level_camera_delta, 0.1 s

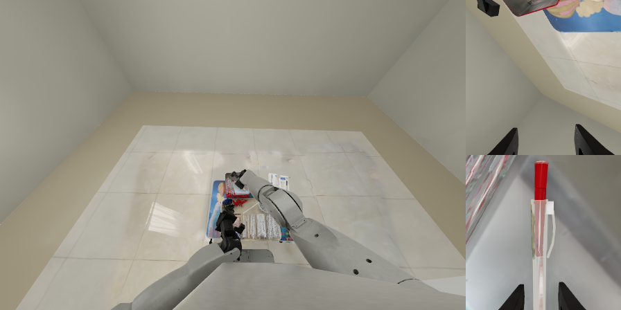R 62 993 443, -13 99 10, 65 1 76, 24. L -49 752 185, -22 57 79, -52 62 -59, 39. Base. Camera 1006, 0 80 60, 100 0 0

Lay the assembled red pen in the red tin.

R491494503500500500501 L500500500500500500501 B500500500
